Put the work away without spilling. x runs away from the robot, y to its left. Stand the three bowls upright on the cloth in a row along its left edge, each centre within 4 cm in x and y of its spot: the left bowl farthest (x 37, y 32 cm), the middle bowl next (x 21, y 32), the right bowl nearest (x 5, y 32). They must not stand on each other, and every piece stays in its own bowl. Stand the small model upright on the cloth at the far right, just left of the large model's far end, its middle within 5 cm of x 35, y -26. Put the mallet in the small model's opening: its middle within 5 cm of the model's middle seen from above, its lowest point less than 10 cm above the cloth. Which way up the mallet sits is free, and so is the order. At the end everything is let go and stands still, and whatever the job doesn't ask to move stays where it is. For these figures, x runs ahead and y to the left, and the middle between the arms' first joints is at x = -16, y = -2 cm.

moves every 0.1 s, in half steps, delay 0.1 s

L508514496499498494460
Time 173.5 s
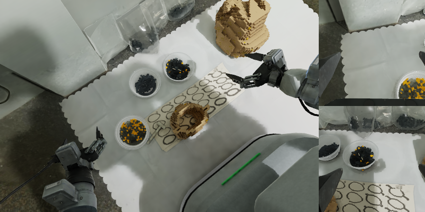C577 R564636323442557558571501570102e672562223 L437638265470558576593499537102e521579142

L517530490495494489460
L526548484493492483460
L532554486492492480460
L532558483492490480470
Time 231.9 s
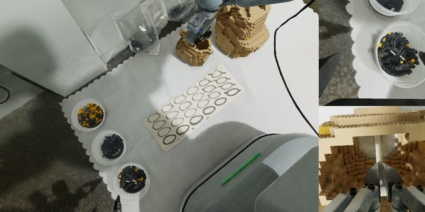C577 R543679368505600506422500563008e610555334 L453668207497580560584469545101e459519143

R503504500499500502514
R503502500499502502512
hold
hold
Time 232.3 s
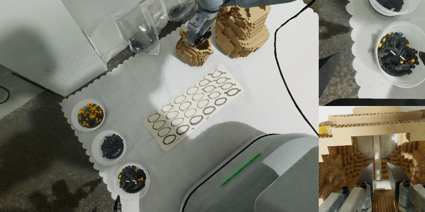C577 R543679368504600505422500563020e610555334 L453668207497580560584469545101e459519143

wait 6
R498482499
R498466499
R496446499
R492436497
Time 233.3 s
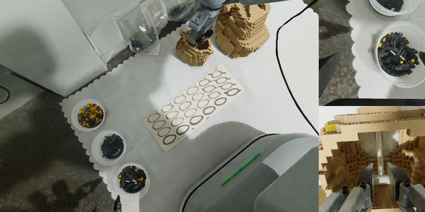C577 R544674368504600505423500563021e613553335 L453668207497580560584469545101e459519143

R491430496499498502540
R491430496498498503540
R494432501493500507540
R498432503489500509540
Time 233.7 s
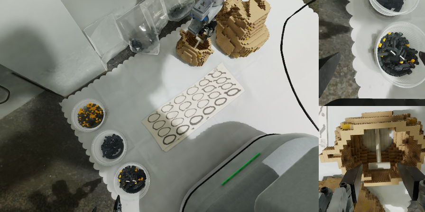C577 R543661367502600501422500563062e619547338 L453668207497580560584469545101e459519143

R500432507489500509540
R498432506487500511528
R498458503493498507512
R500484507
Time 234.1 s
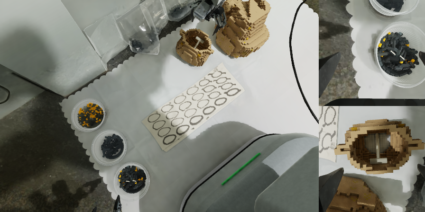C577 R543649368495600494423500563101e624543339 L453668207497580560584469545101e459519143

hold
hold
hold
hold
hold
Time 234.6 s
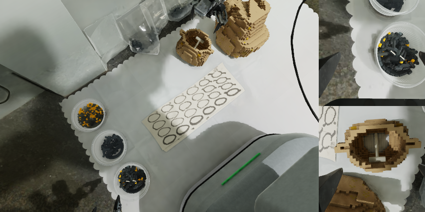C577 R543649368495600494422500563101e625542340 L453668207497580560584469545101e459519143

hold
hold
hold
hold
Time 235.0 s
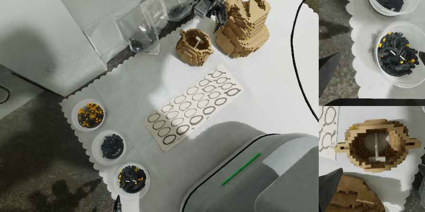C577 R543649368495600494422500563101e624542340 L453668207497580560584469545101e459519143

hold
hold
hold
hold
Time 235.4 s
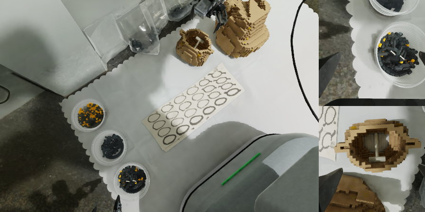C577 R543649368496600494422500563101e624542340 L453668207497580560584469545101e459519143

done
